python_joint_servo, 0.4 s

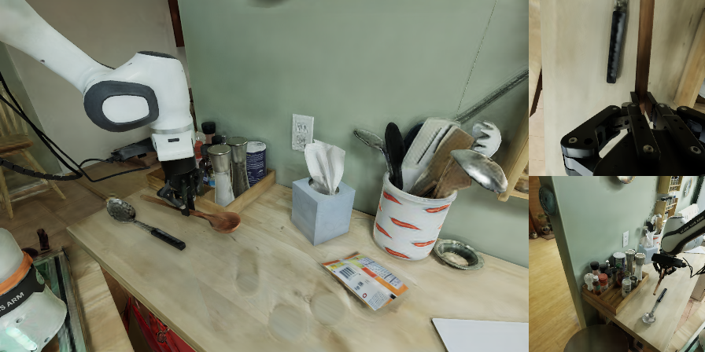R joints -11 -22 5 -161 4 140 56, 354 -40 99, -2 1 -100, 92 40 -1, 15. Camera 178 -556 478, 55 67 -50, 77 -64 -2
arm.servo_j([-0.186, -0.385, 0.079, -2.818, 0.069, 2.445, 0.982])
arm.gripper.move(0.015)

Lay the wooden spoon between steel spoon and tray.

arm.servo_j([-0.107, -0.388, 0.200, -2.866, 0.147, 2.497, 1.189])
arm.gripper.move(0.000)
